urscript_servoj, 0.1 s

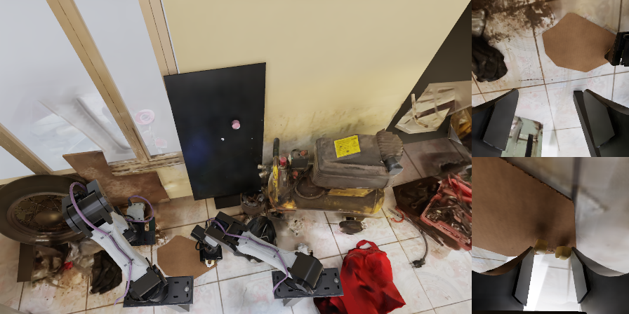R joints 55 202 124 -4 -5 52, 191 117 26, 1 18 -98, 6 -98 -18, 50. L joints 36 122 26 26 14 33, 216 354 323, 41 -1 -91, -1 -100 1, 87. Camera -148 -25 1443, 54 -1 -84, -5 -100 -2
servoj([0.9577, 3.5196, 2.1684, -0.0697, -0.0952, 0.9027]) # right
rq_move(110) # right
servoj([0.6203, 2.1353, 0.4581, 0.4479, 0.2530, 0.5823]) # left
rq_move(0) # left

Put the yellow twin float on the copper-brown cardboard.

servoj([0.9598, 3.5291, 2.2052, -0.1287, -0.1078, 0.8824]) # right
rq_move(235) # right
